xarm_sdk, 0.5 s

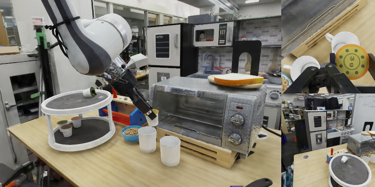R 479 -134 193, 40 -45 -80, -76 -64 -2, 50. Camera -31 -427 433, 81 52 -28, 53 -85 -5
arm.set_servo_cartesian([478.6, -134.0, 193.1, -178.7, -36.7, -50.6])
arm.set_gripper_position(476)

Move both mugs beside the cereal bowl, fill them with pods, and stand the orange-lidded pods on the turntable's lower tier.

arm.set_servo_cartesian([482.2, -159.9, 158.2, -180.0, -37.1, -49.2])
arm.set_gripper_position(295)
